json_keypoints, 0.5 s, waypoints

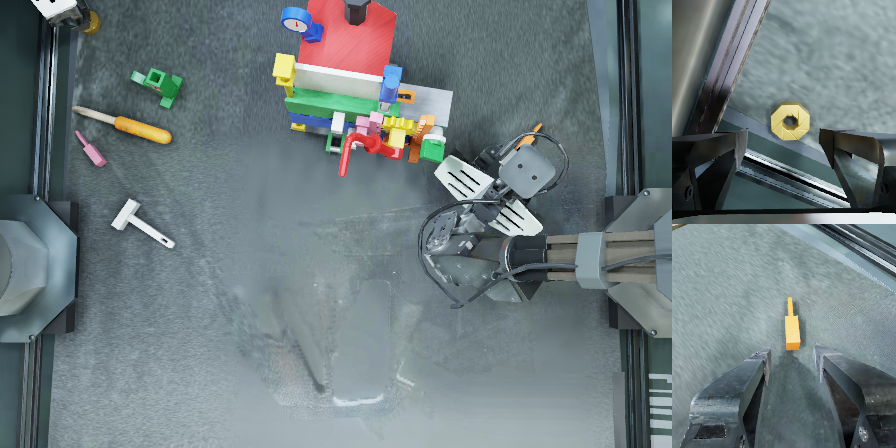R 149 -248 30, 66 -56 -50, -64 -77 0, 31. L 375 380 43, -1 1 -100, -90 -44 0, 54. Camera 2 -2 719, 8 1 -100, -1 -100 -1
{"right": {"points": [69.0, -181.2, 89.9, 165.1, -228.1, 29.7, 132.1, -267.5, 29.6]}, "left": {"points": [376.1, 379.1, 162.9, 341.8, 363.9, 43.1, 407.9, 396.5, 42.7]}}

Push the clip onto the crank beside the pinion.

{"right": {"points": [82.5, -195.1, 78.8, 178.9, -241.6, 18.6, 145.2, -281.8, 18.5]}, "left": {"points": [376.0, 379.1, 162.7, 341.4, 363.8, 42.9, 408.2, 396.7, 42.6]}}
